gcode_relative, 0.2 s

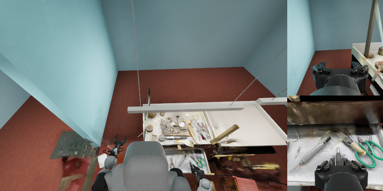R 183 -550 -172, 62 0 -78, 0 -100 0, 26. L 419 216 165, 95 -15 -26, -16 -99 1, 89. Camera -40 -42 1300, 66 1 -75, -1 -100 -3

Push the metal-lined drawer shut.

T1 G91 G1 X-17.8 Y5.5 Z22.8 A0.0 B2.0 C0.0 S9.5
